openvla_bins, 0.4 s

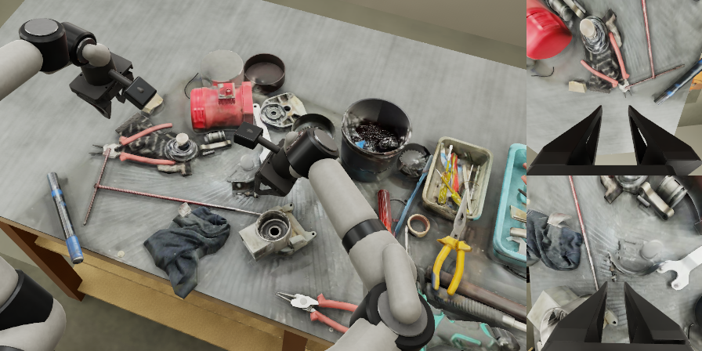R -1 20 1046, -46 43 78, 43 -66 62, 25. L -289 -134 1025, 0 52 85, -51 74 -45, 41. Camera 947, 0 -51 -86

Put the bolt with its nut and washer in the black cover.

127 128 127 128 128 128 73 128 128 128 128 128 128 120
